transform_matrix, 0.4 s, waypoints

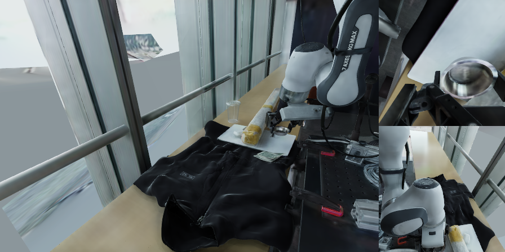R 443 -189 37, 17 -27 -95, 85 53 0, 69. Camera 345 571 404, 54 -73 -42, -82 -56 -8
matrix: -0.503 0.847 0.170 0.443 0.803 0.531 -0.271 -0.189 -0.320 0.000 -0.947 0.037; gripper: 0.069

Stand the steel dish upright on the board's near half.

matrix: -0.482 0.863 0.155 0.444 0.819 0.506 -0.270 -0.188 -0.311 -0.003 -0.950 0.003; gripper: 0.045
